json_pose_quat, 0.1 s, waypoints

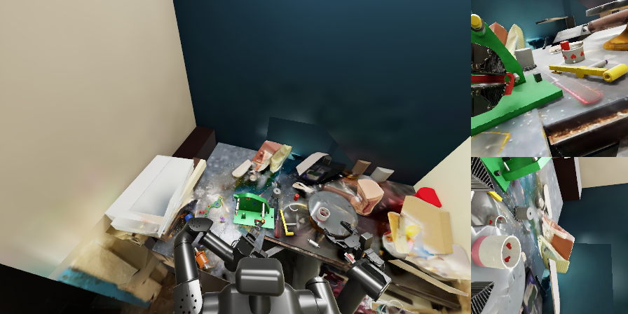R 373 -452 207, 90 34 -26, 35 -94 0, 105. L 450 -87 65, 77 -54 -35, -15 38 -91, 10. Camera -75 76 1192, 70 -1 -71, -2 -100 0
{"right": {"position": [0.373, -0.452, 0.207], "rotation": [0.107, -0.781, -0.142, -0.599], "gripper": 0.105}, "left": {"position": [0.450, -0.087, 0.065], "rotation": [0.319, -0.295, 0.767, -0.473], "gripper": 0.010}}

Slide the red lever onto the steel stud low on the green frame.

{"left": {"position": [0.453, -0.097, 0.058], "rotation": [0.354, -0.240, 0.772, -0.470], "gripper": 0.000}}
